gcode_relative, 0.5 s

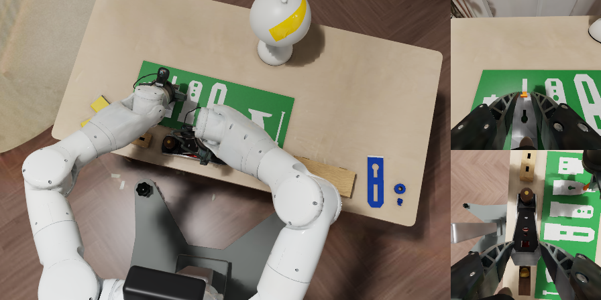R 431 33 117, 0 18 -98, 100 1 0, 50. L 612 189 48, 55 -2 -83, -5 -100 -1, 22. Camera 163 -93 1413, 20 5 -98, 20 -98 -1

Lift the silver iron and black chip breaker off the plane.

T1 G91 G1 X-0.1 Y0.3 Z0.2 A0.0 B0.0 C0.0 S38.2
T2 G91 G1 X0.0 Y0.0 Z0.0 A0.0 B0.0 C0.0 S23.4
